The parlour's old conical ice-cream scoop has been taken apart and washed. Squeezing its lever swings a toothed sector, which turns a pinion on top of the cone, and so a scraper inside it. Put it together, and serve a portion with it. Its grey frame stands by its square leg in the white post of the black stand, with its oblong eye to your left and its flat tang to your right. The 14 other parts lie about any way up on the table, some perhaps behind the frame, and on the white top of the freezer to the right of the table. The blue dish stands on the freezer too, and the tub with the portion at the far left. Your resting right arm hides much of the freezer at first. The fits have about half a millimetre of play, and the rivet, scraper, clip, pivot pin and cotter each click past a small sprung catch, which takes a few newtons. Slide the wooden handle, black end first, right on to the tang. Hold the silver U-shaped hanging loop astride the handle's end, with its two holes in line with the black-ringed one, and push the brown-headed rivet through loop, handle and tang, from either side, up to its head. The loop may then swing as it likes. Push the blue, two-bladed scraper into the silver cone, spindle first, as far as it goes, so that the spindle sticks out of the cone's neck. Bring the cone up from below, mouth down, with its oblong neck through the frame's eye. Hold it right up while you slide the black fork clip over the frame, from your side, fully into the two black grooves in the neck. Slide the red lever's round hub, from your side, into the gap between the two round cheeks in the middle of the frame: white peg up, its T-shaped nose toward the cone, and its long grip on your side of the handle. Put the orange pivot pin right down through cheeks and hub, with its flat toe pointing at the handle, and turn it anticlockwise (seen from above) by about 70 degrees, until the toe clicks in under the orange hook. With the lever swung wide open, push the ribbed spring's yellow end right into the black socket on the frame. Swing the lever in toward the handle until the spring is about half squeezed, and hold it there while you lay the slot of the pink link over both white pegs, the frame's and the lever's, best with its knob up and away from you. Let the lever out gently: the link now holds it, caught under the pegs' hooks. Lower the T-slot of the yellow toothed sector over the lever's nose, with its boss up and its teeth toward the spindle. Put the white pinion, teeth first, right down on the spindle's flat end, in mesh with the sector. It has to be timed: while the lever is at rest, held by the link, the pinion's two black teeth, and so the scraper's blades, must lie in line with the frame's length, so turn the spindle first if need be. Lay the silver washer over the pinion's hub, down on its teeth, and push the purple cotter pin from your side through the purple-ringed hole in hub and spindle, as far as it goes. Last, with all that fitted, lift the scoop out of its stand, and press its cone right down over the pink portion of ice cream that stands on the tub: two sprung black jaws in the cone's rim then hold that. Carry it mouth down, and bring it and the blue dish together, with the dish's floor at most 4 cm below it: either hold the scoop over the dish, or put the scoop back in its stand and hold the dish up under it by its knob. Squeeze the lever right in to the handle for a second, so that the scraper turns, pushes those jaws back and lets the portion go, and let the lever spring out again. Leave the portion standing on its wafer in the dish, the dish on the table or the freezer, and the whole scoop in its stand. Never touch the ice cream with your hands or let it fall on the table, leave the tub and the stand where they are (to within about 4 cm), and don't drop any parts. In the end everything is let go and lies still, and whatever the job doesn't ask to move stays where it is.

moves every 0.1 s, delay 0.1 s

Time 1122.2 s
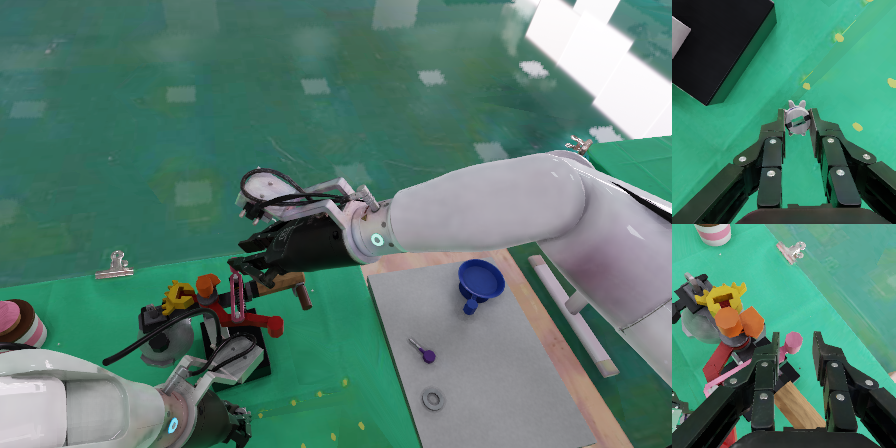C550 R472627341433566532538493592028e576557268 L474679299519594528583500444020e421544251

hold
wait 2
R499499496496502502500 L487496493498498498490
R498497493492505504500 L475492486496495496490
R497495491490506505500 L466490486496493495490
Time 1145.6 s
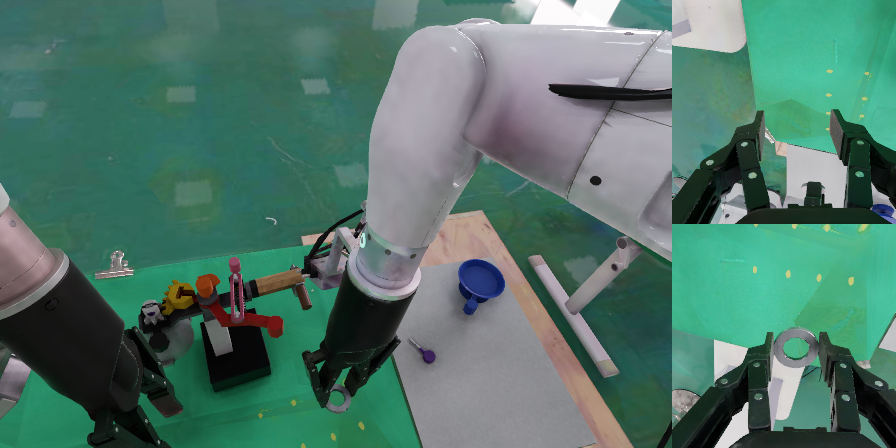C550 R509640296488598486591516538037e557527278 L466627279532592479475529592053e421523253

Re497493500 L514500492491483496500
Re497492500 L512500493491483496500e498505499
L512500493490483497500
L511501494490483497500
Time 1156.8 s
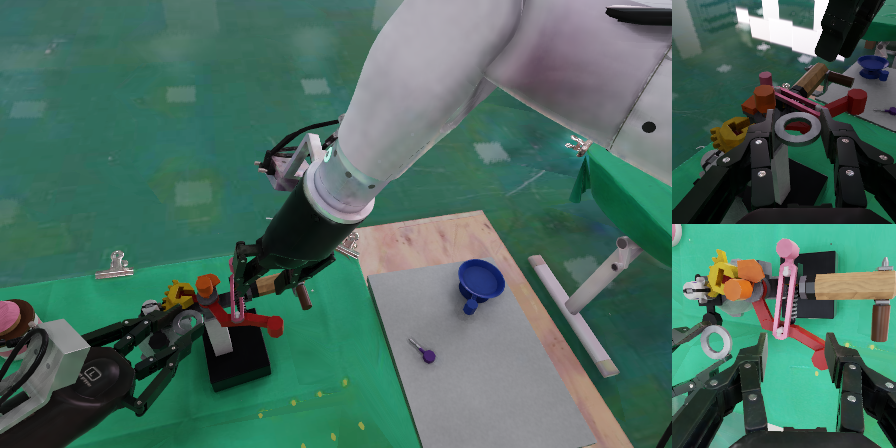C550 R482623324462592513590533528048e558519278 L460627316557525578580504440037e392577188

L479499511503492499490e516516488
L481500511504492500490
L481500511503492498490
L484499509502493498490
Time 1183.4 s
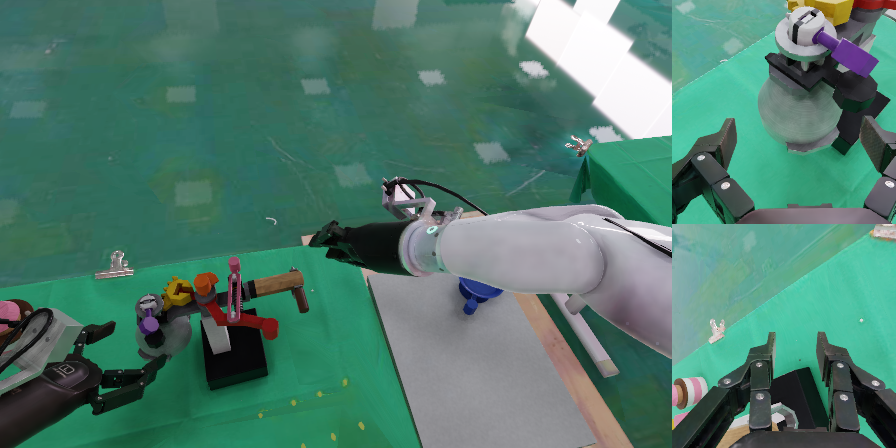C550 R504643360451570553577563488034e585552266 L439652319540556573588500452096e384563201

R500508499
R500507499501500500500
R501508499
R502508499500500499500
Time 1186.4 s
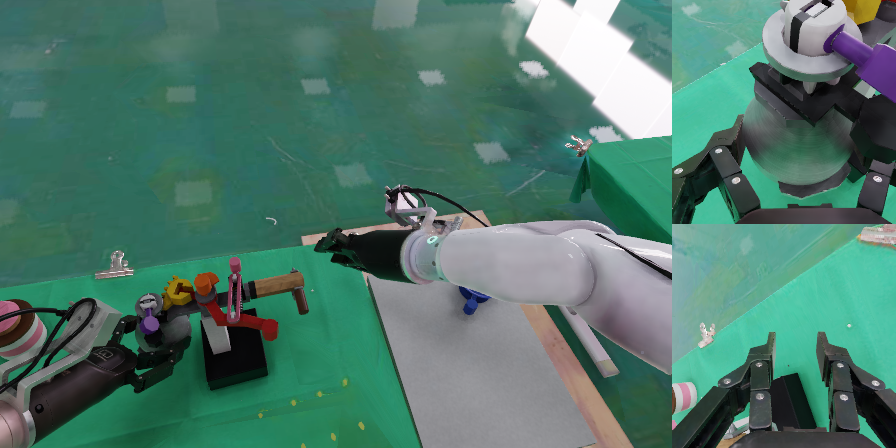C550 R506647361453570554577562488034e584554265 L444660328538555574589500454080e393572208

L502491500501501497490
L502485500
L500480502
L500476502
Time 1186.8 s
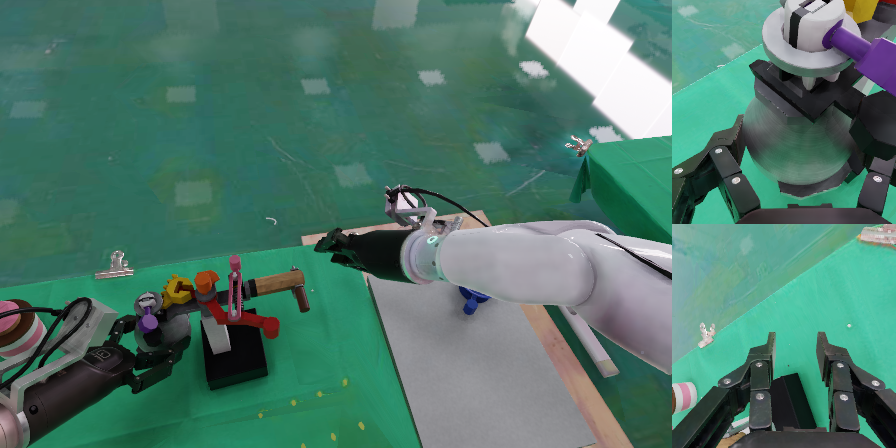C550 R506647361453570554577562488034e584554265 L445658327540554574588499453080e392571207

L500474502
L501471502
L500470503
L500480503
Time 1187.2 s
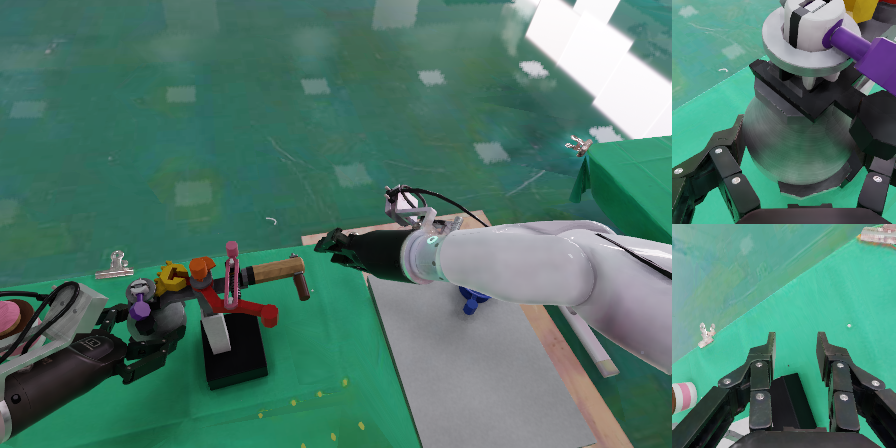C550 R506647361453570554577562488034e584554265 L445650327540554574588499453080e387564208

L500491502
L501498500
L502497500
L502497501
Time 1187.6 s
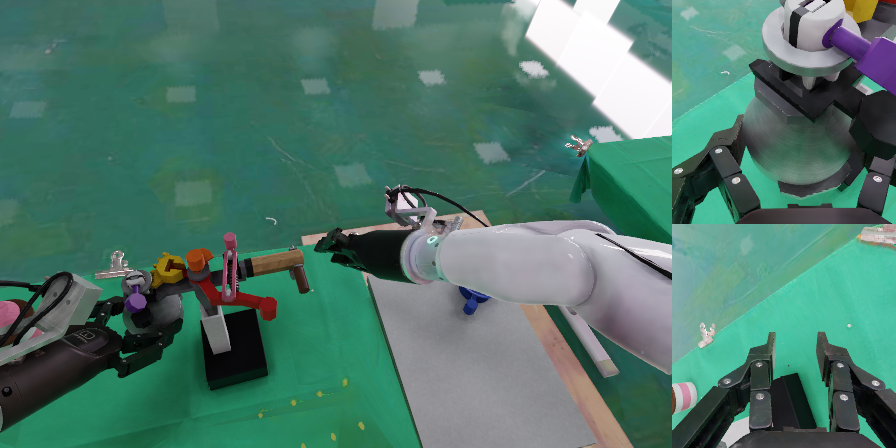C550 R506647361453570554577562488034e584554265 L444645328540554574588499453080e385560208

L501497501
L501497501
L501498501
hold
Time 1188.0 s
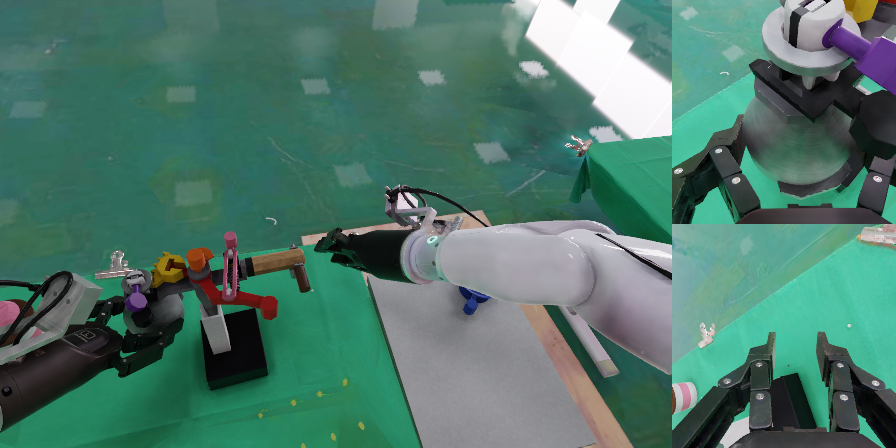C550 R506647361453570554577562488034e584554265 L445645328540553574588499453080e385560208

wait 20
L485501502501495500490
L469502504502490501490
L470503503501490501490
L471503504502490501490
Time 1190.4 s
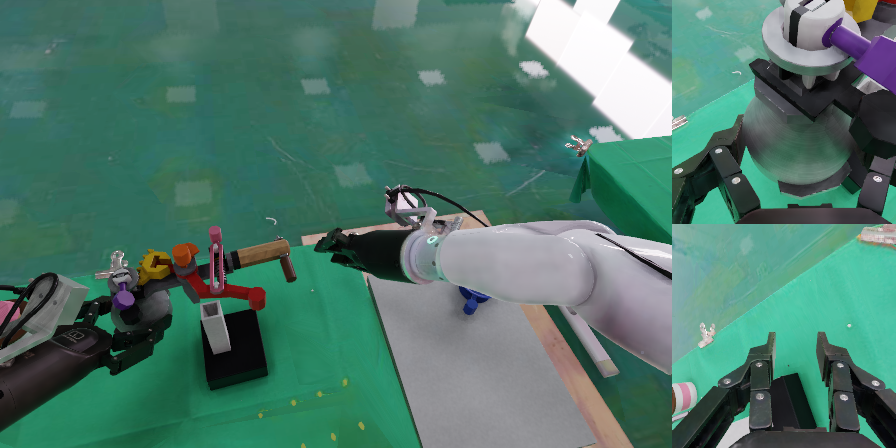C550 R506647361453570554577562488034e584554265 L440645329535552578591499459080e385562205

L470504505502490500490
L473505503501492501490
L472505504501491501490
L469505504501489501490
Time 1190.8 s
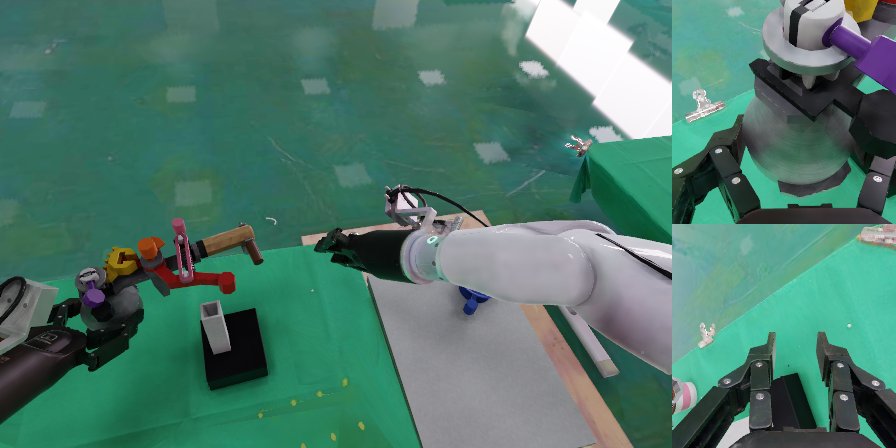C550 R506647361453570554577562488034e584554265 L426647330523551583596501473080e387567200

L475504503501491501490
L474503504501492501490
L471504505500490500490
L472504503500491501490
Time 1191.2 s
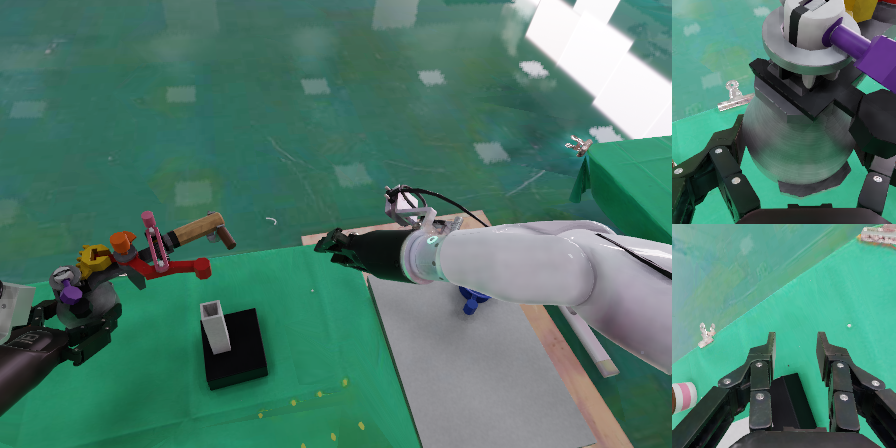C550 R506647361453570554577562488034e584554265 L415649332511550586599501486080e389571197

L471504503500491501490e507509497
L469504504500490500490
L473504503499491499490
L472504503499491500490
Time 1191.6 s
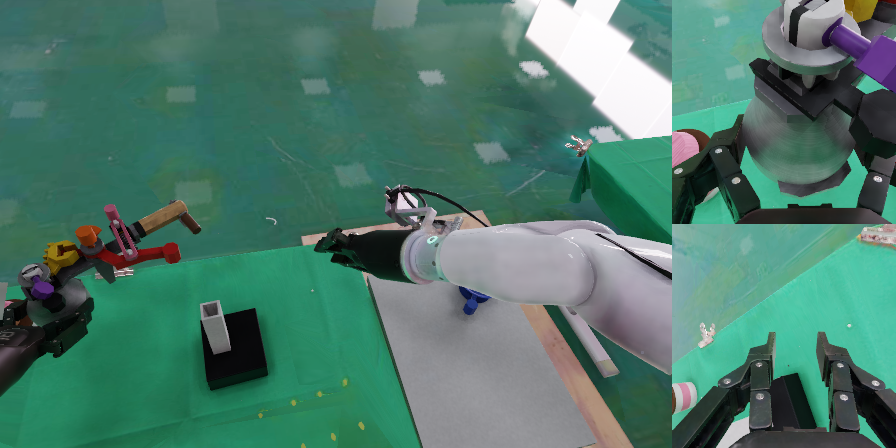C550 R506647361453570554577562488034e584554265 L403651333499550586600502500080e392575197

L469503505500489500490
L473502504500491500490
L473503503500491500490
L469504504500489500490e513511505
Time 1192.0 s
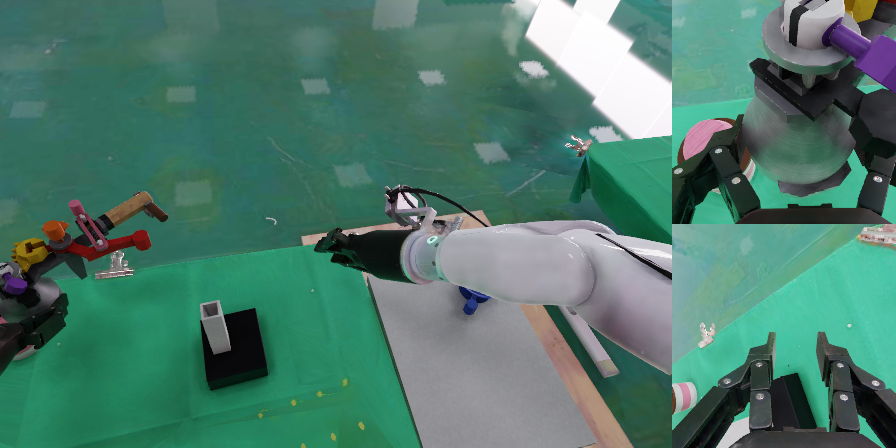C550 R506647361453570554577562488034e584554265 L392652335488551585599501513080e394577199

L472502504500491501490e511510504
L473504502499491499490
L470505503499489499490
L472502504500491500490e512508509
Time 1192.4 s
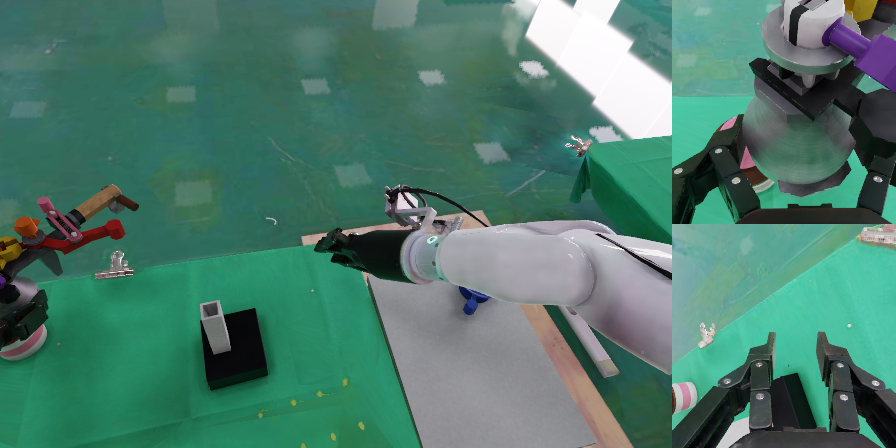C550 R506647361453570554577562488034e584554265 L381655336477552582596500527080e398580201

L478502503500492500490
L482504503499492498490
L481503502498493499490
L483500503499495500490
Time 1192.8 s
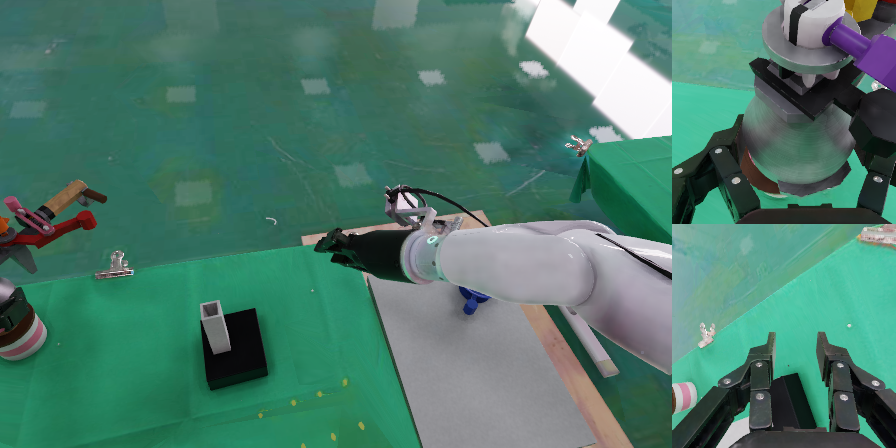C550 R506647361453570554577562488034e584554265 L371657336467554578592499539080e402582205

L489501502499496500490
L493503502
L495503503500498500490
L495504501
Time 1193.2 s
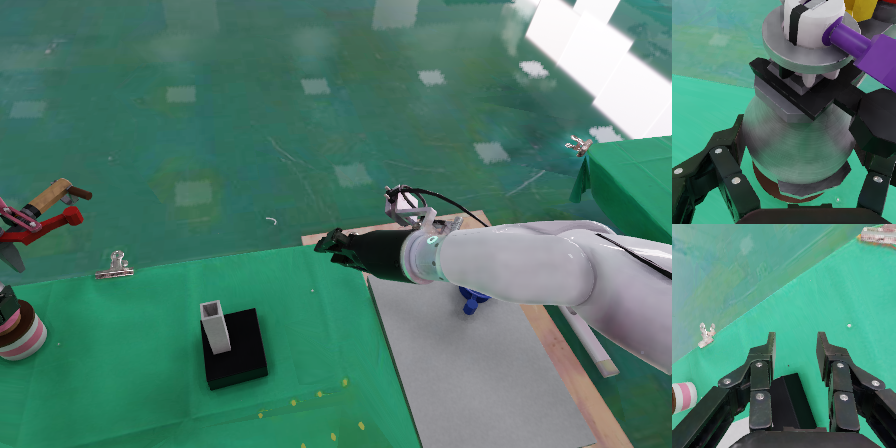C550 R506647361453570554577562488034e584554265 L367658336464555575590499544080e403581209

L496503503
L495502503500499500490
L496502502
L499500503e506504502
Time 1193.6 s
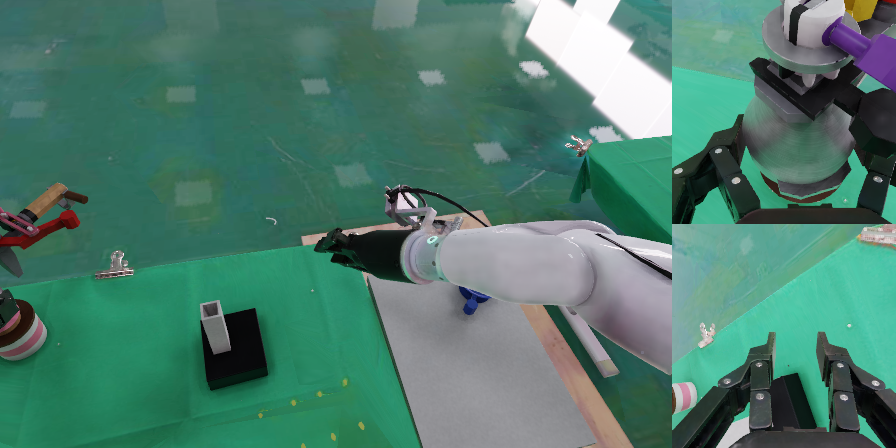C550 R506647361453570554577562488034e584554265 L365661336463556574589499546080e405582210

L499499502e505504501
L501498501
hold
L500498501
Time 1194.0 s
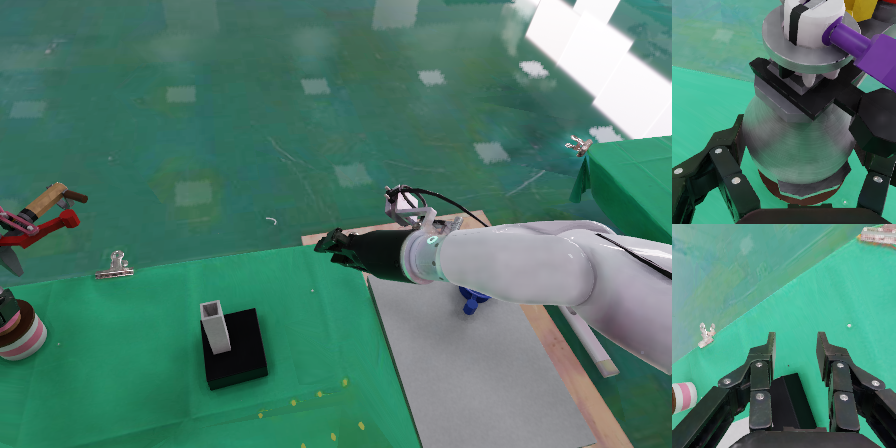C550 R506647361453570554577562488034e584554265 L365661337463556574589498546080e406583210

L499498501
L499498501
L499498501
hold
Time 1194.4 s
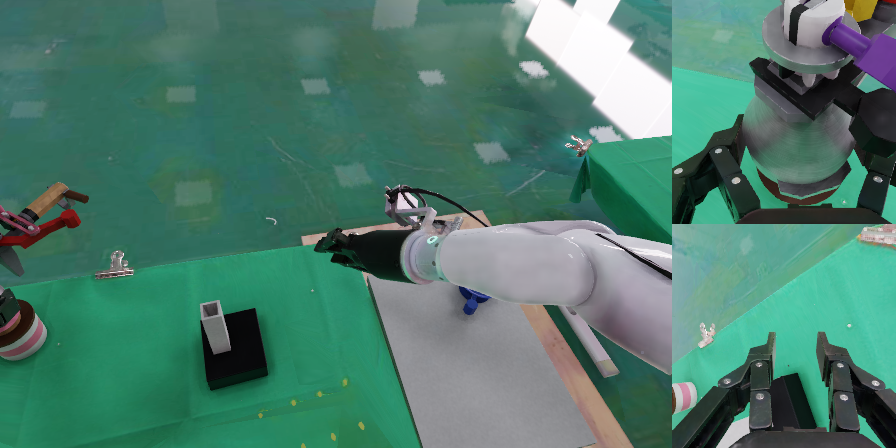C550 R506647361453570554577562488034e584554265 L365661337463556574589498546080e406583210

hold
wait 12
L503505501
L507509502500499501490
L508515501
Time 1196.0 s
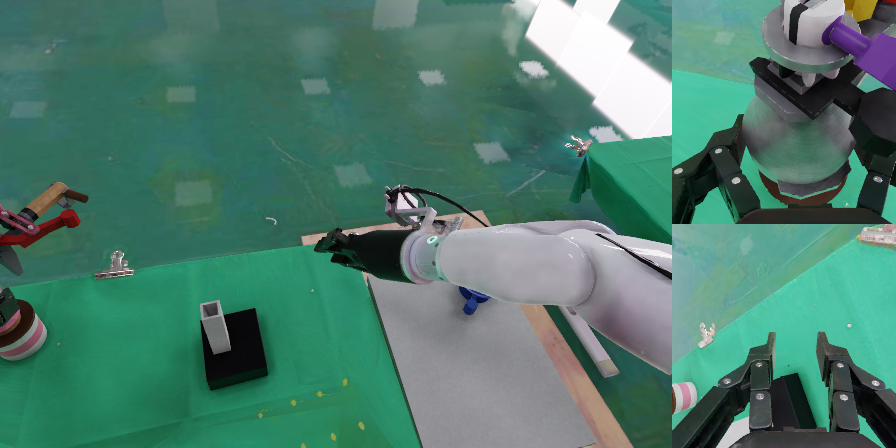C550 R506647361453570554577562488034e584554265 L365661337462556574589499546080e407583210

L506518500
L500518498
L501516498
L503512500e516507503
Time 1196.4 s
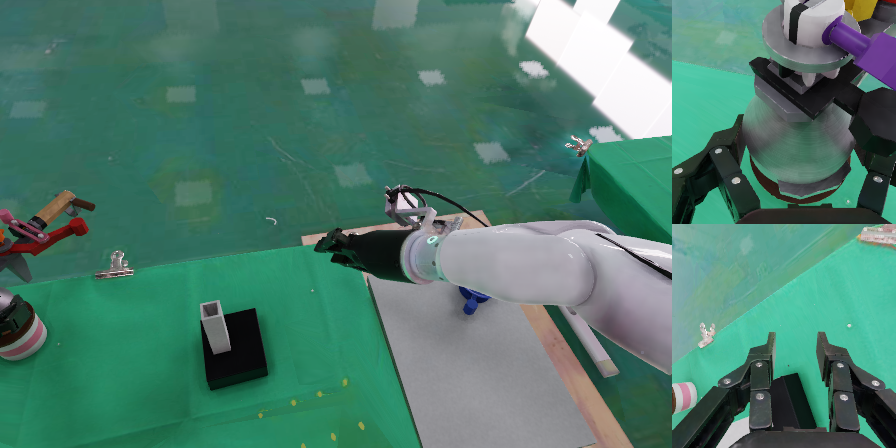C550 R506647361453570554577562488034e584554265 L366667337461555574588500547080e413586213

L503509501e515507503
L503510499
L503509498
L502508499
